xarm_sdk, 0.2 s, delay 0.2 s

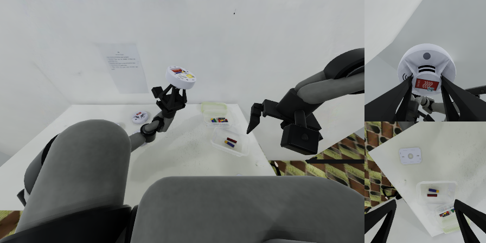R 254 -178 234, -2 8 -100, 45 89 6, 88. L 410 74 312, 1 -35 94, -69 68 26, 43. Base. Camera 64 58 494, 70 1 -72, 0 -100 -1
right.set_servo_cartesian([254.1, -177.5, 234.4, 176.3, -3.3, 153.6])
right.set_gripper_position(836)
left.set_servo_cartesian([410.0, 74.3, 311.6, 15.4, -13.4, 41.7])
left.set_gripper_position(409)
base.move(0.0, 0.0, 0.0)

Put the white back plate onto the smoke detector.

right.set_servo_cartesian([213.9, -188.8, 153.7, 179.2, -1.3, 156.7])
right.set_gripper_position(845)
left.set_servo_cartesian([410.3, 73.7, 309.1, 15.8, -13.4, 41.4])
left.set_gripper_position(0)
base.move(0.0, -0.1, 0.0)
